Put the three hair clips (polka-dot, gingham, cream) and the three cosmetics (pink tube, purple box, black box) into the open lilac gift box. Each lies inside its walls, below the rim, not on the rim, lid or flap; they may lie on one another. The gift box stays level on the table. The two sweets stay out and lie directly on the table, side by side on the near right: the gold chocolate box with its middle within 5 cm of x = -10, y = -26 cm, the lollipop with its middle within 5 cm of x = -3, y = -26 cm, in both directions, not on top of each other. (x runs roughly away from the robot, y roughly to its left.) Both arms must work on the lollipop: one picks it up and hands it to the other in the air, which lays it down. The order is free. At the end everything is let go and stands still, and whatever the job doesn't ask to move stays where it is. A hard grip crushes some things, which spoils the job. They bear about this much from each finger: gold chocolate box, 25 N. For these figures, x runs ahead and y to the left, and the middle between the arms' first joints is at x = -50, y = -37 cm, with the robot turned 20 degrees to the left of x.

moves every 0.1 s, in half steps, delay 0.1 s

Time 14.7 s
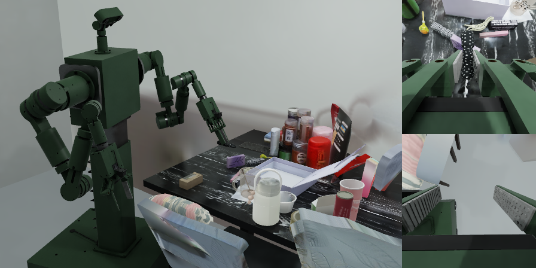C521 R433695585529595488463499407086e386683596 L528692731544582463442494419018e468683797

hold
L505500496e503498497
L516500486502502499500e510494492
L529500470503504497500e519486489
L544502456504504494500e527482486
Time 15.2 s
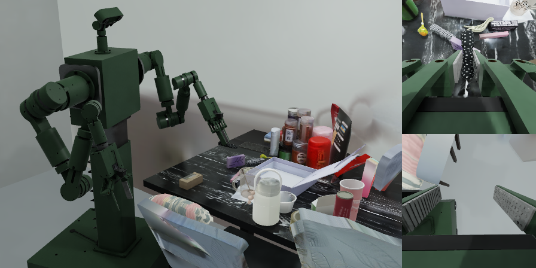C521 R433695585529595488463499407086e386683596 L531692727544582463441496420018e470681796

L554504450506506493500e534474483
L565504446508508493500e541468478
L573504443509506495500e544462475
L577506444507506495500e547456476
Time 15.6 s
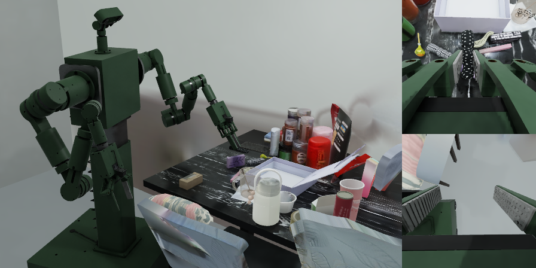C521 R433695585529595488463499407086e386683596 L545694715546582466437503422018e478675792

L584506445506506493500e546454479
L586506451505504496500e544450475
L587506457504502499500e544446475
L584502467504500499500e541444478
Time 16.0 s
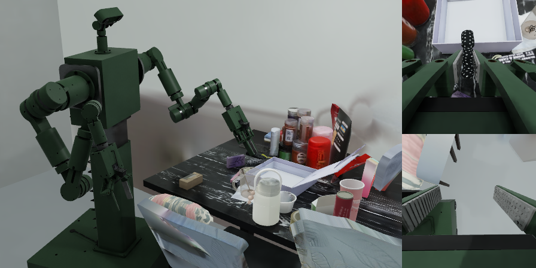C521 R433695585529595488463499407086e386683596 L564696704547582467435508425018e488664787

L580500475e535446481
L574498481e530450483
L566498488499498498500e526452484
L557496494e521458488
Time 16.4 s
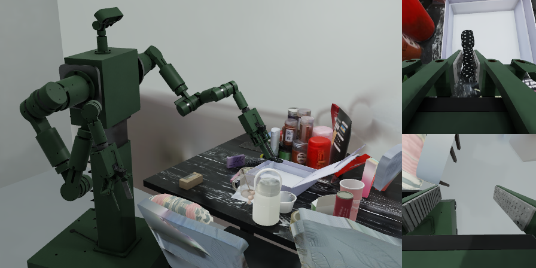C521 R433695585529595488463499407086e386683596 L580696700548582468435509424018e495653783

L545498496500498500500e517464487
L531496497e512472491
L517496500e507484495
L506498500e501494497
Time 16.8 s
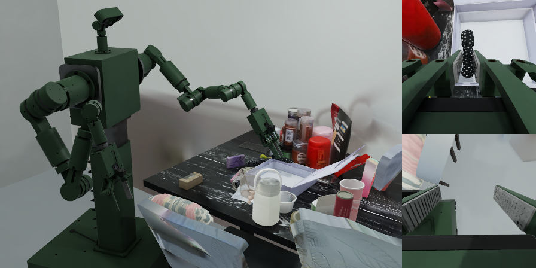C521 R433695585529595488463499407086e386683596 L588696700548582469436509424018e498647781

hold
hold
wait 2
L500510500
L500522500
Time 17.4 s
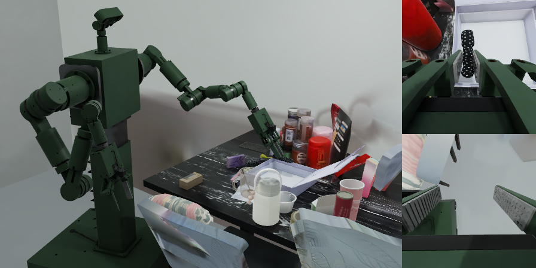C521 R433695585529595488463499407086e386683596 L588696699549582468436509424018e498647781

L498528501
L498528501
L500528500
L501528502
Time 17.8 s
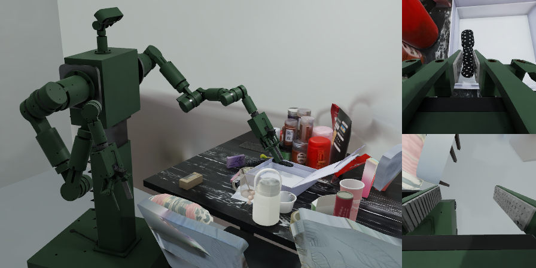C521 R433695585529595488463499407086e386683596 L588702699549582468436509424018e497649781

L499528503
L498528501
L500528500
L500526500
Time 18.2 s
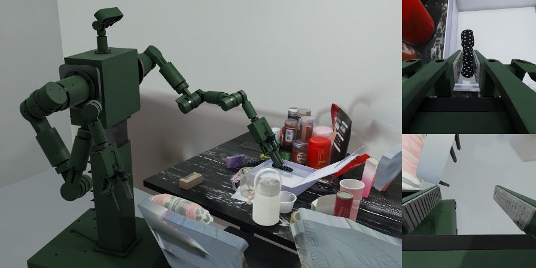C521 R433695585529595488463499407086e386683596 L588708699549582469436509424018e496651782

L498526501
L498528501
L498520501
L498512501
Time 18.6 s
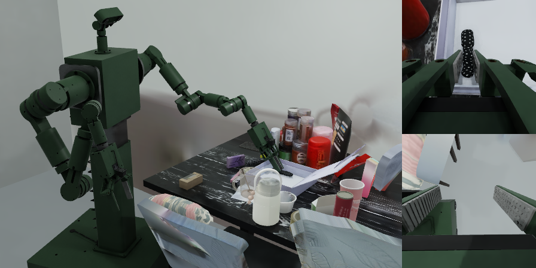C521 R433695585529595488463499407086e386683596 L588713699548582469436509424018e495652782

L500506500500498500520
L500502500500498500520
L500500500500500500515
hold
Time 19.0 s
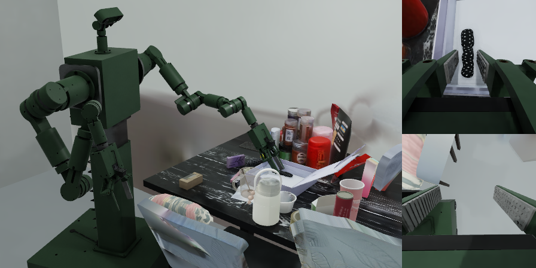C521 R433695585529595488463499407086e386683596 L588714699549582469436509423035e495652781

L500480500
L500460500
L500436500
L499418503498498501500
